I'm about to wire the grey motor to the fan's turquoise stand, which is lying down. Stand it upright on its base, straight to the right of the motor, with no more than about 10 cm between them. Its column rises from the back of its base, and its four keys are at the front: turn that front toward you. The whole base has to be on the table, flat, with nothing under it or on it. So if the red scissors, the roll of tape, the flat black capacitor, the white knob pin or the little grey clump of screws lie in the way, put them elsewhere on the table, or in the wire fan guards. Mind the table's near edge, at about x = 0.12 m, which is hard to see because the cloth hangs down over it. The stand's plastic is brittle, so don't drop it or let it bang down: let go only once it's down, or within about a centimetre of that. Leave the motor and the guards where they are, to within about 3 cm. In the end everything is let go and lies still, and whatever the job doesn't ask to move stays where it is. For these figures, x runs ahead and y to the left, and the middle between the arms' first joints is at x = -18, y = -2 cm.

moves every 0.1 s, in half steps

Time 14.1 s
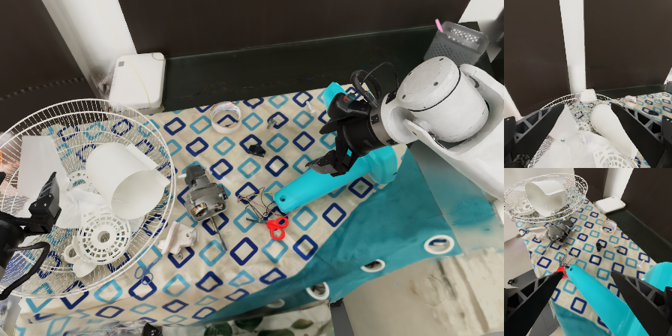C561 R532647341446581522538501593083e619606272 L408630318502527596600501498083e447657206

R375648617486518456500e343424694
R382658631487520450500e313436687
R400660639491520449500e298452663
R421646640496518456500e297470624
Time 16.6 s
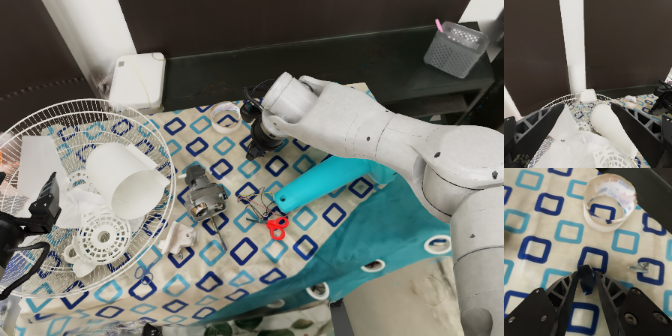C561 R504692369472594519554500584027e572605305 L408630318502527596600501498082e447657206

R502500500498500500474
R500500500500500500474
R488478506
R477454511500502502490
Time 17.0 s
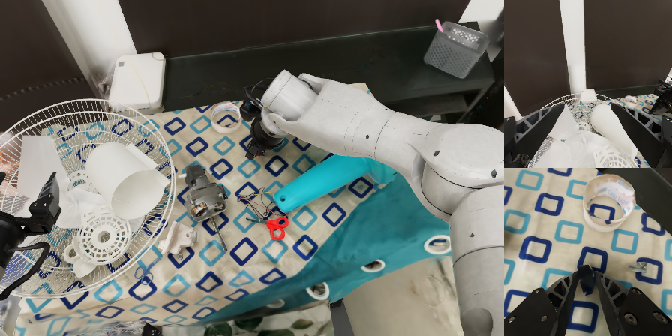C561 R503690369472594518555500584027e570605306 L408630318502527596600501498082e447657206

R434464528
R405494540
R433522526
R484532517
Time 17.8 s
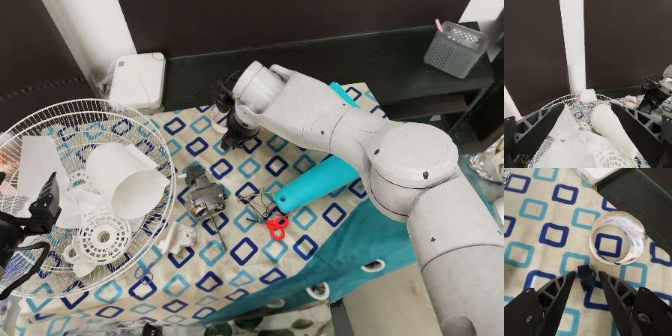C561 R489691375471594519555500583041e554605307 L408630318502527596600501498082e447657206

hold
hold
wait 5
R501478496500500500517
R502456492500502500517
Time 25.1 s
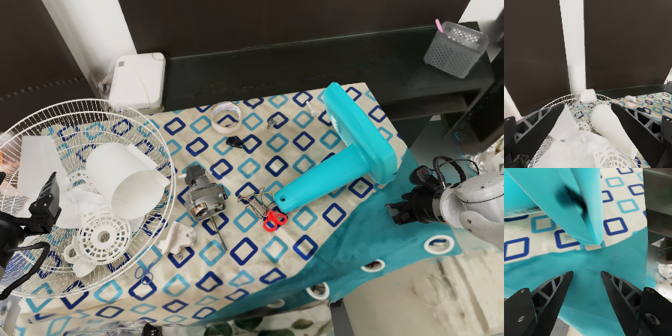C561 R584691332475587542586500551049e629585252 L408630318502527596600501498082e447657206

R492482490500502500527
R484464482500506502527
R445448473502510502517
R412446465503512503500
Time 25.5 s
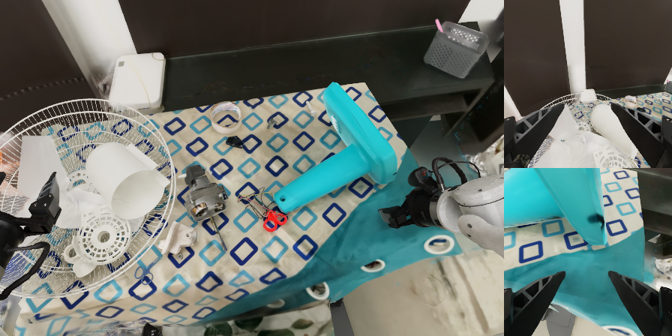C561 R578685327478587544589499545075e629584250 L408630318502527596600501498082e447657206

R377464463503508505500
R370482468502508502500
R360490468499506504500
R362492466499506504500
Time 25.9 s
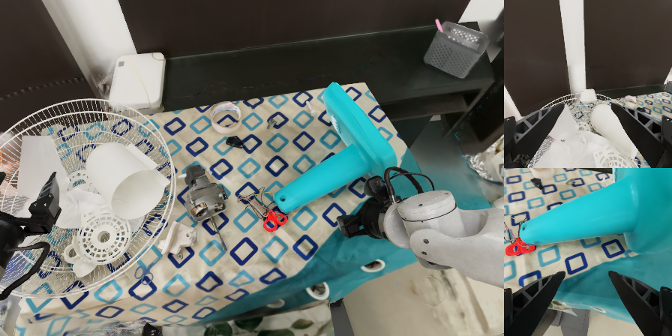C561 R553682321481587546592499538076e626591260 L408630318502527596600501498082e447657206

R363496472500508502500
R362500476500506502500
R363502489502506502500e417600594
R370506501502506502500e404604578
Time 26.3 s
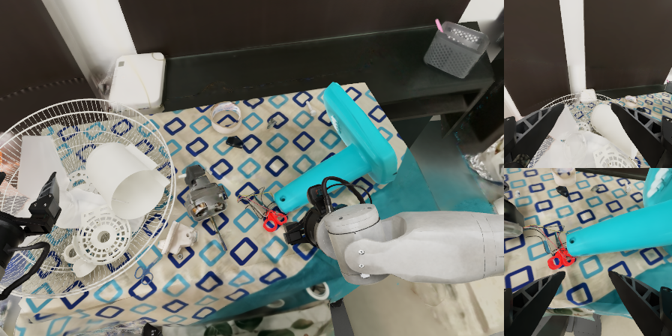C561 R527682317484586548594499533076e613607280 L408630318502527596600501498082e447657206

R401512504497506503500
R432510509
R469506509
R488500506
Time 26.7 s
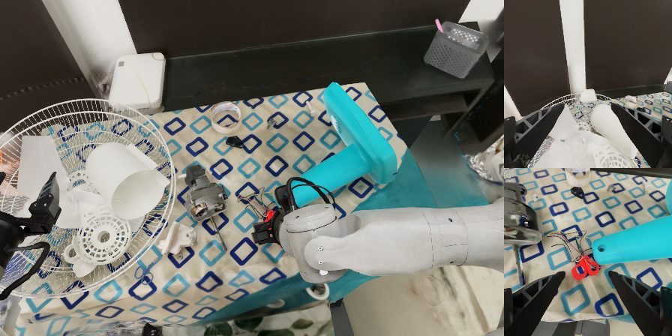C561 R515684318484587547595500532076e602616287 L408630318502527596600501498082e447657206

R499498504
R499498504
R499498504
hold
hold
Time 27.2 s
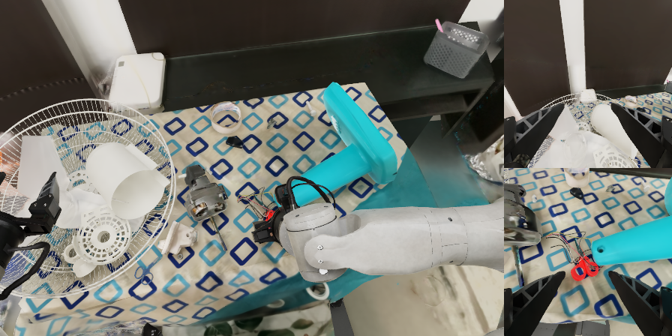C561 R515684318484587547595500532076e602616287 L408630318502527596600501498082e447657206

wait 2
R495514503505500503500
R492528508509496504500
R495540503508494502500
R497538503508496500500
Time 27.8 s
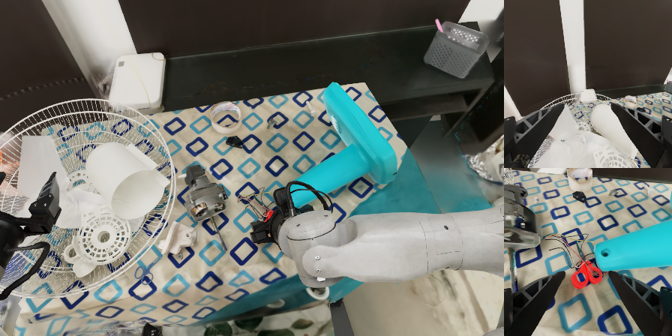C561 R513687321481583552594501533076e602618286 L408630318502527596600501498082e447657206

R500530502
R500524500
R502512500
R501508496
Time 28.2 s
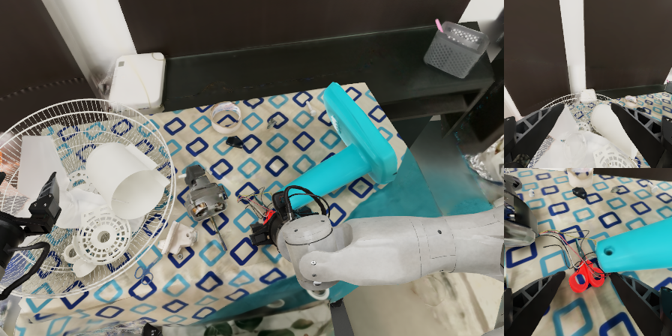C561 R513691322481582554594500534076e601619286 L408630318502527596600501498082e447657206

R501504496
R501504496
R502504498
R502504498
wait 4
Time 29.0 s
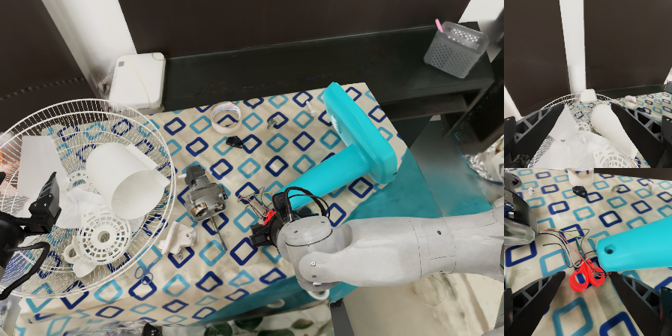C561 R513692321481582553594500534076e601619286 L408630318502527596600501498082e447657206

R502502498498500500460
R503502497498498500460
R502502498498498500460
R500500498498500500460
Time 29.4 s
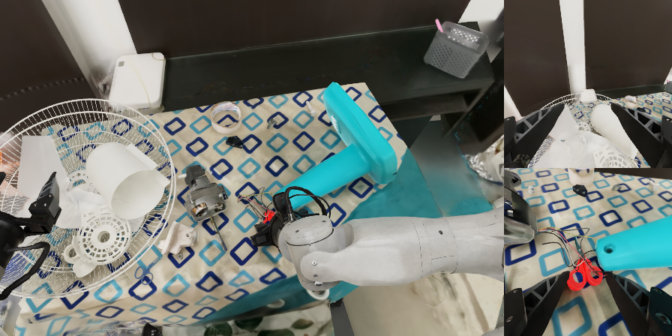C561 R513692321480583553594500535060e601619286 L408630318502527596600501498082e447657206

R500500498498500500460
R500500498498500500460
R510498482500490500490
R521496464500480500490
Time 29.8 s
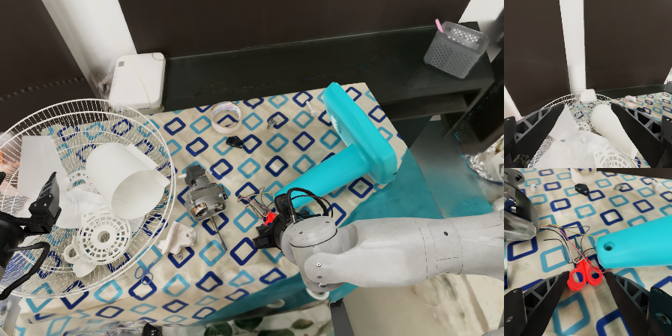C561 R515692319478583551592500539060e604617284 L408630318502527596600501498082e447657206

R534494448500470500490
R540492442500464500490
R563486459498454500490
R579480479498446500490
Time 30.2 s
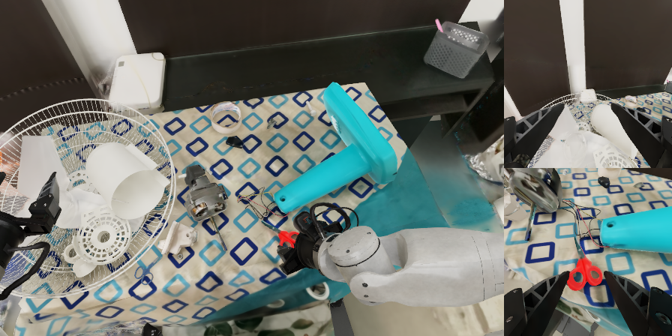C561 R524690309462583541575502566060e617605273 L408630318502527596600501498082e447657206

R606472512502448498490
R616470523502448498490
R630478542502462498490
R638482552502474498490
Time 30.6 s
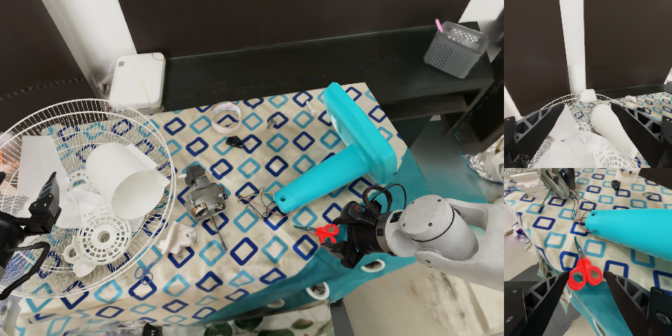C561 R547686313450583526549502587060e628588257 L408630318502527596600501498082e447657206

R636486560505486497490
R626490558504490499490
R627492556502490498490
R629492556502490498490e499488506
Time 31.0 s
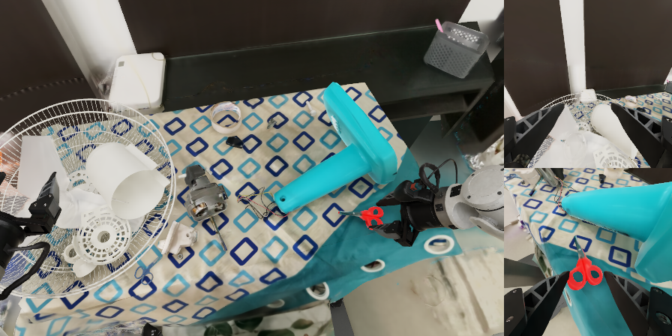C561 R572684323448582522540502591060e629584252 L408630318502527596600501498082e447657206

R611498562502490498490e495502523
R597514559501490496490
R554528558502494498490
R526536557
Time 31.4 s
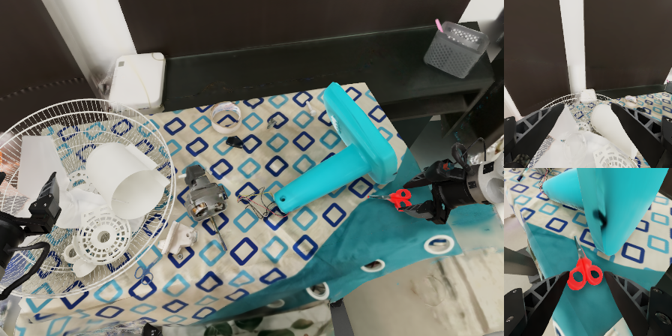C561 R588687334447583519535500594060e627588257 L408630318502527596600501498082e447657206

R502534535
R502526519
R501514506500498500514
R500506502500498500513
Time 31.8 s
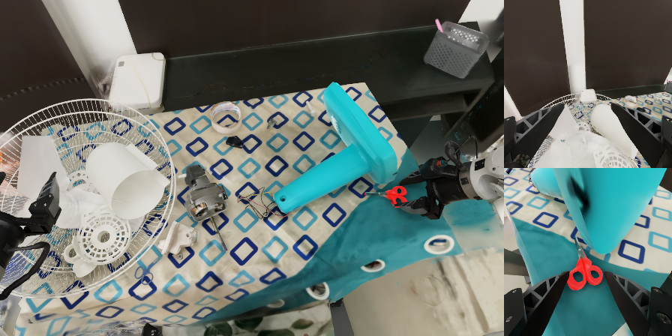C561 R588692337447583519535500594065e626592262 L408630318502527596600501498082e447657206

R498502502500498500511
hold
hold
hold
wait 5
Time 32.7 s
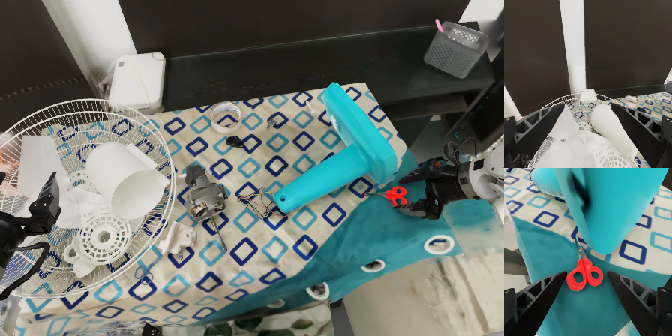C561 R588692337447583519534501594071e626592262 L408630318502527596600501498082e447657206

R507474495502502500512 L509498506501502513500
R515450489502504502512 L520496511502502525500
R531428472506516510507 L555498521503508548500
R537422457511528517500 L584498528503514566500
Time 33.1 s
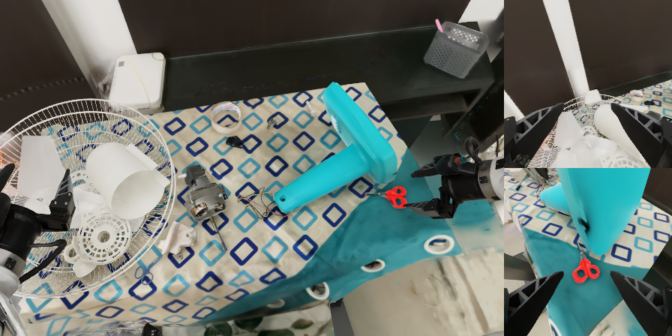C561 R590683336445580524539499592081e628586256 L412630321498526597598520497082e447657203

R547428439510534519500 L616506531503522568500
R542432434510536521500 L628514532501526566500
R538444443508532518500 L635522529500530562500
R530456451507526516500 L635522527501532558500
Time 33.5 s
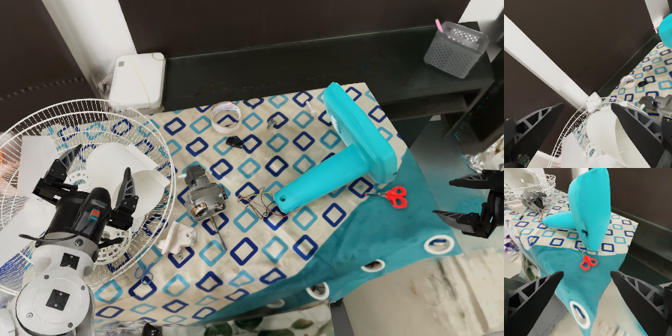C561 R600667324443568546562499579081e628570238 L439633328504524597571568480082e440654196

R514478475504514509500e491468475 L634524525504536552500
R507496489e497484497 L632526522505538550500
R499502496 L628532521505540550500
L630530522505544548500
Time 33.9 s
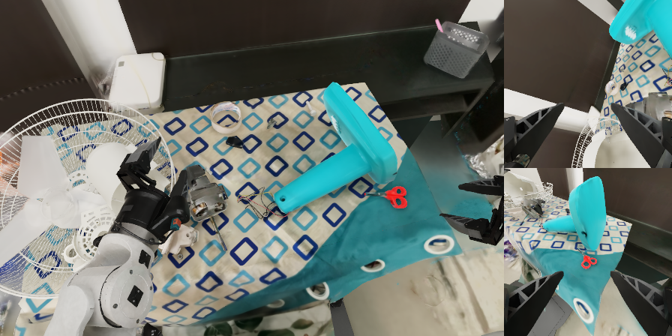C561 R601665322443566549565500576081e627567235 L463637332519525595539587470082e431651200

L628534521507546549500
L627534521509550549500
L625538519511554550500
L623536520515556551500
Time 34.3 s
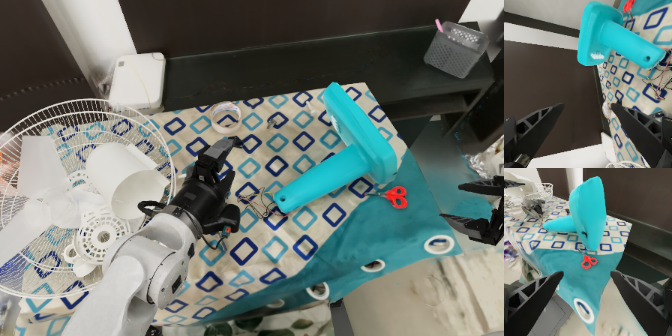C561 R601665321443566549565500576081e627567235 L493644337546530584488595473082e425648218

L619538519517558551500
L615536518521560552500
L605536518523560552500
L599534517525558551500
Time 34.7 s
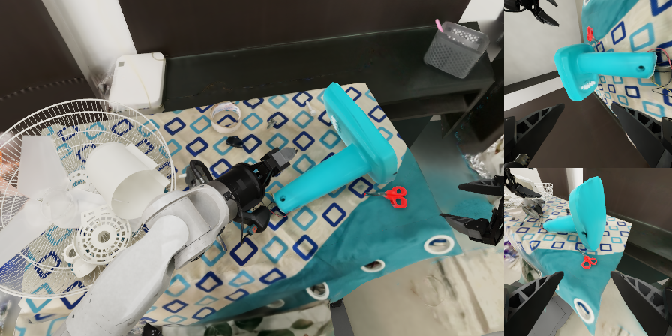C561 R601665321443566549565500576081e627567235 L517651340566539564447585503082e426643238

L587532516528558549500
L579532512530558550500
L569530514533556551500
L565528511534556549500
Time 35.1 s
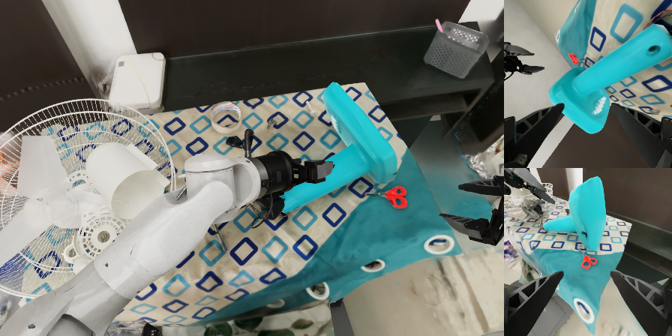C561 R601665321443566549565500576081e627567235 L534657342573552545431556547082e431634256

L553526510536554549500
L545526510540552550500
L533524508540548548500
L527520506539544546500
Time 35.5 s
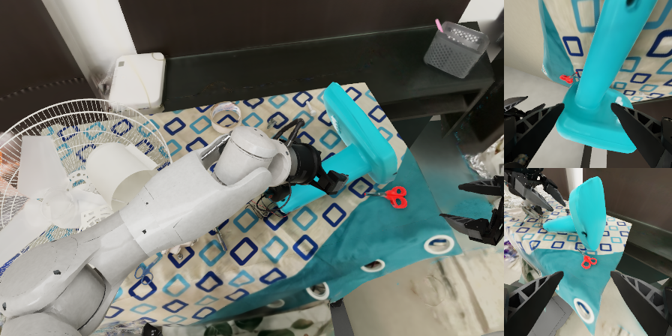C561 R601665321443566549565500576081e627567235 L543661343567565535443514581082e437620271

L517518506530530531500
L513514505518518519500e517456524
L503514503508508510500e507474514
hold
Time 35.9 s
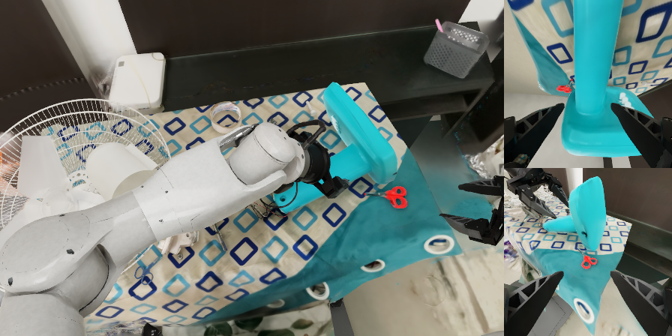C561 R601665321443566549565500576081e627567235 L545664343563569536452498588082e440612276

hold
hold
hold
L516516512498502500500
L529530525497502497500
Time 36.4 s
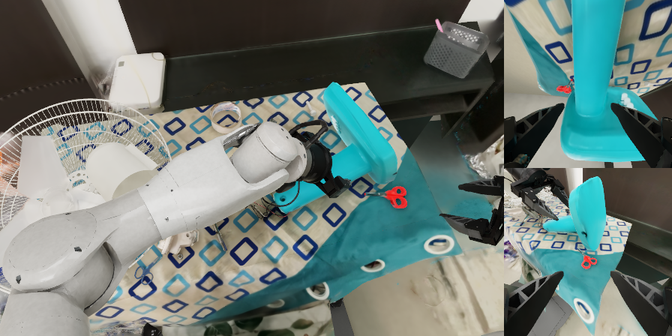C561 R601665321443566549565500576081e627567235 L548666345564569534454499589082e443612276

L538546531
L539556534
L538550523
L526540522
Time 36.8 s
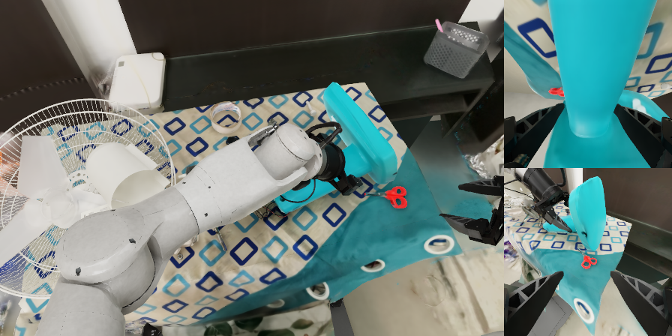C561 R601665321443566549565500576081e627567235 L556675350564569534454499589082e455614278

L509522514
L501508504
hold
hold
hold
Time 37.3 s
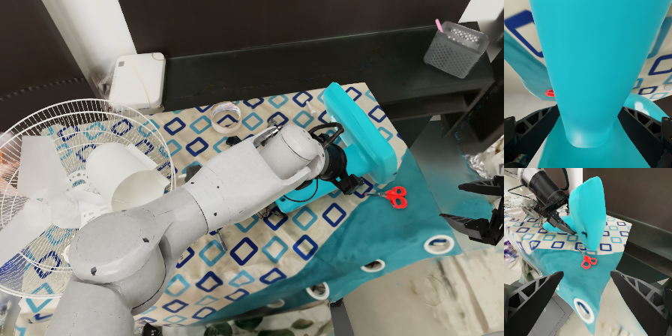C561 R601665321443566549565500576081e627567235 L557676351564569534454499589082e458615278

L498504502498500500460
L495504503498500500460
L498492502498500500460
L498478502500500500460
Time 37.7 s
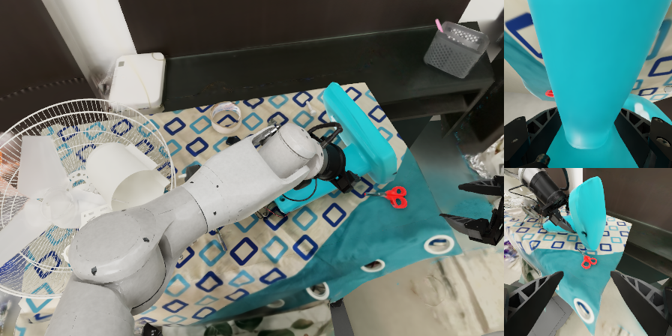C561 R601665321443566549565500576081e627567235 L557677351564569533454500589065e458615278

L500468502500500500460
L505458505500500498460
L509464504
L507476504
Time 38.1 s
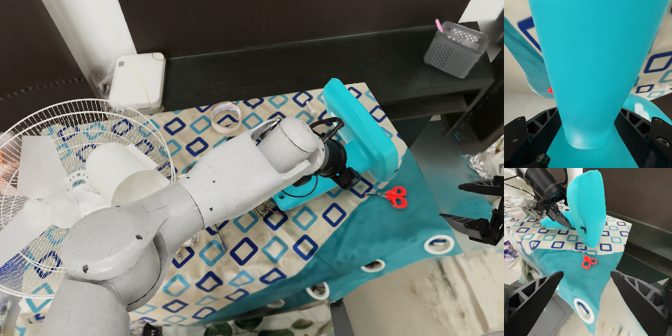C561 R601665321443566549565500576081e627567235 L556673351563571532454501589065e457613279

L505486505
L507486506
L507484504
L510484502
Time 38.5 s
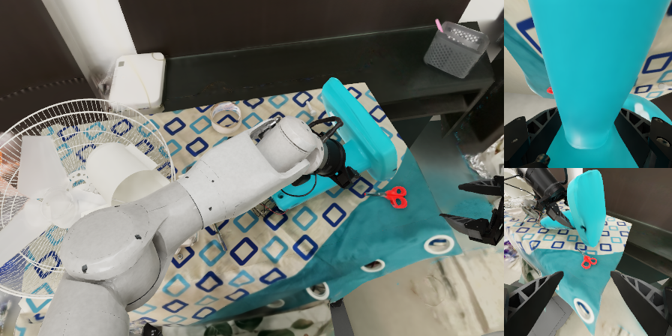C561 R601665321443566549565500576081e627567235 L556673351563570533453501588065e457613279

L508486502
L504492501
L502496500
hold
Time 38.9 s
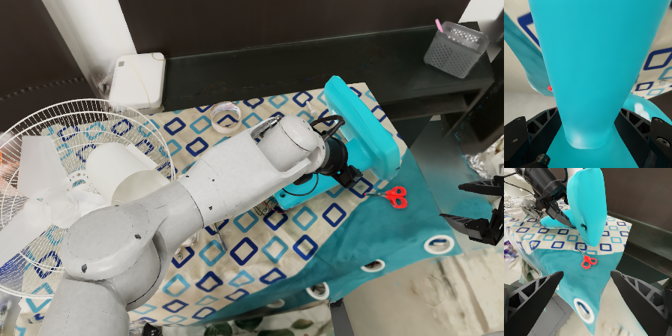C561 R601665321443566549565500576081e627567235 L557671351564570533454501589065e457612279

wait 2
L496490499497496495490
L493480496490490491490
L486468491481484485490
L485458486474482478490
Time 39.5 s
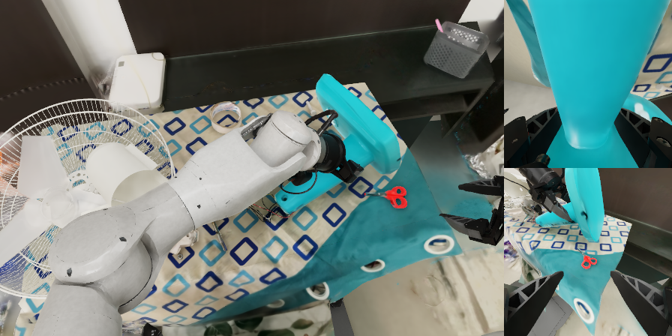C561 R601665321443566549565500576081e627567235 L555666350567567532447513584065e452614278

L481448485469478472490
L479446485464476469490
L479448483462476469490
L481450485460478468490
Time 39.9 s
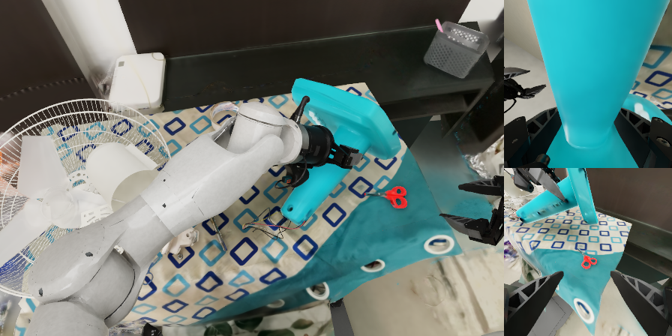C561 R601665321443566549565500576081e627567235 L550655349575559529439546565065e446620274

L481454485460480468490e473510485
L480458489460482470490e472504489
L479464493459482472490
L481466492457482472490
